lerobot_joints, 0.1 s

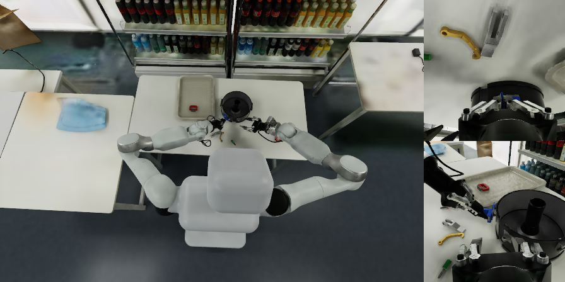R joints -155 -19 93 103 66 -2 -21, 495 -148 100, 41 71 -57, 87 -50 1, 56. L joints -1 -49 63 -104 100 -21 24, 531 -36 53, 55 -53 -64, 69 73 0, 5. Camera -42 17 1303, 32 2 -95, 3 -100 -1
{"right_j1.pos": -155.2, "right_j2.pos": -19.2, "right_j3.pos": 93.0, "right_j4.pos": 103.0, "right_j5.pos": 65.6, "right_j6.pos": -2.1, "right_j7.pos": -21.0, "right_grip.pos": 62, "left_j1.pos": -1.3, "left_j2.pos": -49.1, "left_j3.pos": 62.6, "left_j4.pos": -104.1, "left_j5.pos": 100.0, "left_j6.pos": -21.4, "left_j7.pos": 23.8, "left_grip.pos": 5}

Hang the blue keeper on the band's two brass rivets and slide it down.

{"right_j1.pos": -155.2, "right_j2.pos": -19.2, "right_j3.pos": 93.0, "right_j4.pos": 103.0, "right_j5.pos": 65.6, "right_j6.pos": -2.1, "right_j7.pos": -21.0, "right_grip.pos": 63, "left_j1.pos": -1.5, "left_j2.pos": -49.6, "left_j3.pos": 62.4, "left_j4.pos": -103.5, "left_j5.pos": 99.8, "left_j6.pos": -21.7, "left_j7.pos": 23.6, "left_grip.pos": 0}
